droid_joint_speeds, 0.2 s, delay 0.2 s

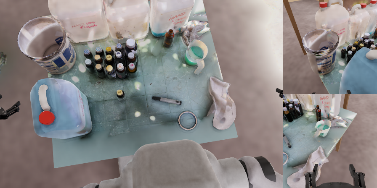R joints -75 48 83 -96 47 17 73, 260 -522 292, 69 42 -58, 52 -85 0, 70. L joints 41 60 -64 -91 -32 32 -73, 364 527 301, 71 -40 -58, -50 -87 -2, 70. Camera 121 63 1099, 23 -4 -97, -16 -99 0

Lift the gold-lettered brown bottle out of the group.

[0.34, 0.04, -0.57, -0.29, 0.44, 0.16, -0.63, 0.45, 0.00, 0.00, 0.00, 0.00, 0.00, 0.00, 0.00, 0.00]
